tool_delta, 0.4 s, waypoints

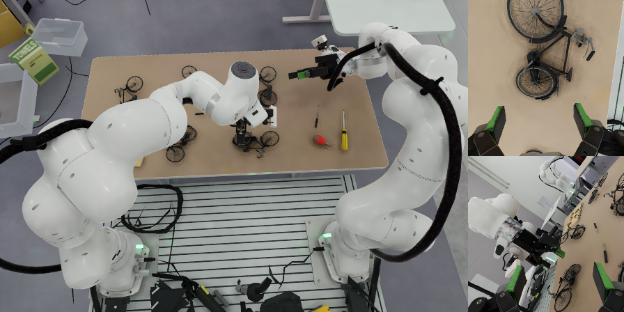R 214 863 710, -96 -1 -26, -18 76 62, 81. L 23 954 528, 0 100 0, -7 0 -100, 81. Camera 1028, 0 91 41, 100 0 0

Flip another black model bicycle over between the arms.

R500500500500500500500 L500500506500500500499
